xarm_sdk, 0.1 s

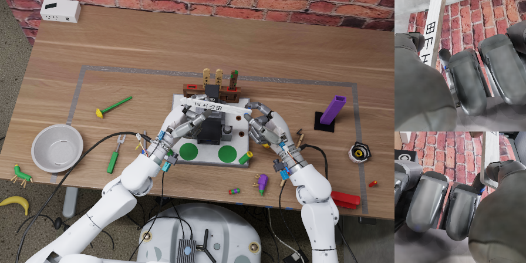R 494 -97 309, 13 90 41, -89 -7 45, 4, tips -19 -156 233, -17 -167 234, -2 -142 143, 18 -144 136, 36 -150 126. L 493 5 321, 19 -93 30, 91 5 -41, 24, tips -44 147 230, -44 178 231, -14 143 136, 7 145 130, 26 152 122. Camera -9 -10 1352, 38 4 -92, 10 -100 0
right.set_servo_cartesian([494.3, -97.0, 309.4, 48.0, 52.7, 136.0])
right.set_gripper_position(40)
right.move_thumb(-18.8, -156.3, 233.0)
right.move_index(-17.3, -167.0, 233.7)
right.move_middle(-2.1, -142.2, 142.8)
right.move_ring(17.8, -144.4, 136.3)
right.move_little(35.9, -150.5, 125.5)
left.set_servo_cartesian([493.1, 5.4, 321.3, -53.7, 59.4, -136.4])
left.set_gripper_position(212)
left.move_thumb(-44.4, 147.1, 230.2)
left.move_index(-44.3, 178.2, 230.9)
left.move_middle(-13.6, 143.0, 135.7)
left.move_ring(6.9, 145.1, 130.5)
left.move_little(25.6, 151.6, 121.5)

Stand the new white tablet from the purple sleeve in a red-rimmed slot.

right.set_servo_cartesian([494.2, -97.0, 309.2, 48.1, 52.7, 136.1])
right.set_gripper_position(0)
right.move_thumb(-19.0, -156.0, 233.2)
right.move_index(-17.4, -167.3, 233.9)
left.set_servo_cartesian([493.7, -4.8, 324.6, -52.5, 59.4, -135.8])
left.set_gripper_position(200)
